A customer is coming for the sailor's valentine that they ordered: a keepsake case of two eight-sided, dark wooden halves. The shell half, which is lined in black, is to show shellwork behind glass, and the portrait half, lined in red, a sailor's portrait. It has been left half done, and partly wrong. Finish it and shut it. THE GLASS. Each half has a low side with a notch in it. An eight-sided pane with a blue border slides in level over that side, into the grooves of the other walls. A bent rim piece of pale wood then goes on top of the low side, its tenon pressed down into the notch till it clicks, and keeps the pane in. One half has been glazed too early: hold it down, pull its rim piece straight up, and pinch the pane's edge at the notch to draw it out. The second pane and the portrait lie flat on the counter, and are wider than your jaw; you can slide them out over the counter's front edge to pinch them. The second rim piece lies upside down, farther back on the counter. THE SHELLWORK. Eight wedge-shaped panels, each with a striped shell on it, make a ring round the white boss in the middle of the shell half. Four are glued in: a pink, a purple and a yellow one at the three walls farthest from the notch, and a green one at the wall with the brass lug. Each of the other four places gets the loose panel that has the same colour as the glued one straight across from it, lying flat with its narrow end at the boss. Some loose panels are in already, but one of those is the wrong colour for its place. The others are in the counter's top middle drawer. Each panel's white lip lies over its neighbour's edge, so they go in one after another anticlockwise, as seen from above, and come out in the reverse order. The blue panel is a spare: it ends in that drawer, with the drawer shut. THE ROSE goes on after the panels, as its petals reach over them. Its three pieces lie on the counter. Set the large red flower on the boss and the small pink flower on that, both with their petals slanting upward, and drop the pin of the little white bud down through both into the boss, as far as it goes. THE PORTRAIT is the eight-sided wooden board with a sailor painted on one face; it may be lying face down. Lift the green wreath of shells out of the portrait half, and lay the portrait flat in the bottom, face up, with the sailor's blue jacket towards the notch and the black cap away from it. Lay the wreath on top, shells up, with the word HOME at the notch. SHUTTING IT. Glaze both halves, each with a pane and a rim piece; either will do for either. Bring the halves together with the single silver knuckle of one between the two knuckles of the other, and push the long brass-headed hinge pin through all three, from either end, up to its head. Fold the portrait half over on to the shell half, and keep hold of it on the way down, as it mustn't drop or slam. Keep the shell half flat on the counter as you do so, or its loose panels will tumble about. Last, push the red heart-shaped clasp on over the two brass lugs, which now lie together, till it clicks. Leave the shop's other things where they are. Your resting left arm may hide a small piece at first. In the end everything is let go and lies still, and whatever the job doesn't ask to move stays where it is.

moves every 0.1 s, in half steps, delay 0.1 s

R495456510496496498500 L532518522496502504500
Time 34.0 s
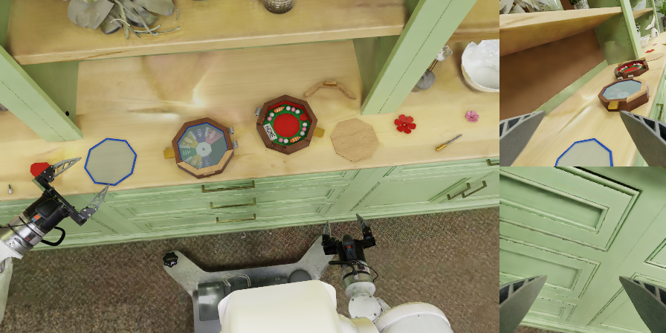C570 R570797318497542591595473516087e595704202 L407719330565510576567541438086e390666218

R490412519490490497500 L566536543491502507500
R487384529490488497500 L574526544493504507488
R487382527492488495500 L562520537493504507489
R485384527492488497500 L545514529493502507477
R487386525490486497500 L540512524491504507482
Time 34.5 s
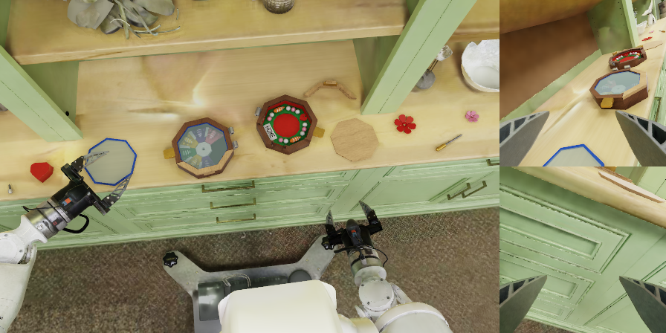C570 R568776323492550586592471525087e605694200 L419728338565521574563540433072e391670219

R487382527490486495500 L536514522484506514480
R487382527492488495500 L540512522482506518488
R485386531492488495500 L542510525475508525492
R487392531490486495500 L542512525466512531500
R483410540489482493489 L543502529466512533500
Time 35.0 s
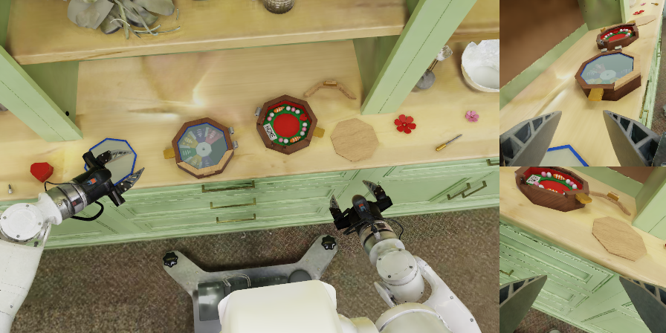C570 R565750329485560578588472539087e616685206 L428735343562547563553534422047e392672224

R483426548489480491489 L543500531468512533500
R482452558487478491476 L545500529466514533500
R479470562483476490481 L543500531466512533500
R480486570477474487479e546434668 L541500533466512533500
R476488576475470487488e531420676 L541504531464512532500
